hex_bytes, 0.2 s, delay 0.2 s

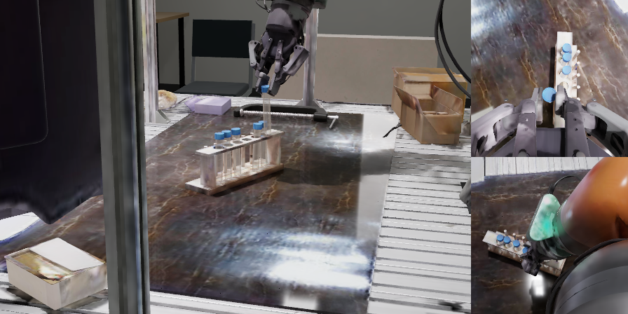R 64 240 1343, -28 90 -34, -78 -1 63, 18. Camera 434, 0 28 96, 100 0 0

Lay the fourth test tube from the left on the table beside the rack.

79E7B48547F56BE7A1FFF
